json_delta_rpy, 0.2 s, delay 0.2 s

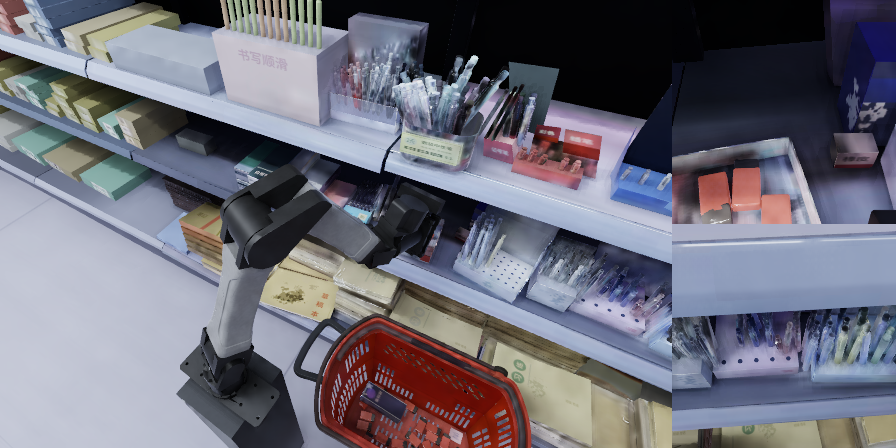R 341 -313 811, 76 -3 -65, -2 -100 2, 73. L 479 132 626, 90 -11 -43, -12 -99 0, 33. Camera -102 -9 1287, 57 37 -73, 53 -85 -1

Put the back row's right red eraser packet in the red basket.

{"left": {"position": {"x": 0.6, "y": -0.2, "z": -0.2}, "grip": 0.44}}
